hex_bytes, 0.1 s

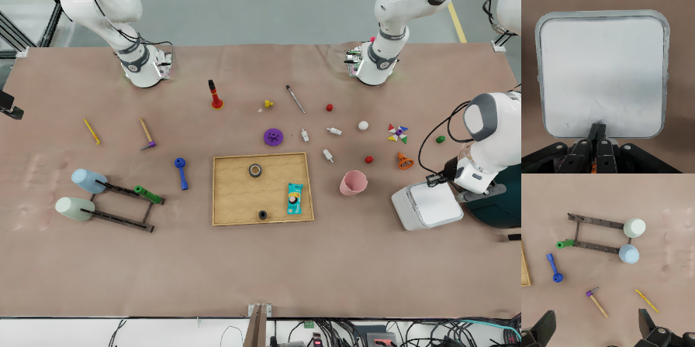R -556 432 293, -1 100 8, -100 -1 5, 85. L 554 789 250, 0 100 1, -97 0 -24, 0. Camera 933, -2 94 34, 100 2 0

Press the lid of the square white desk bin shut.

8008008008008008000007FF7FE776800800800FFE
